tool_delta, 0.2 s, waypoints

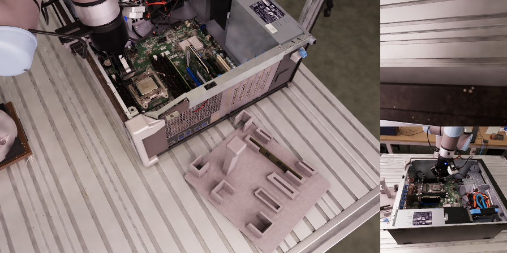R -144 561 403, 9 99 -14, -51 17 84, 0. Camera 617, 0 89 45, 100 -1 0

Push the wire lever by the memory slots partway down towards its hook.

R467487474491500500500
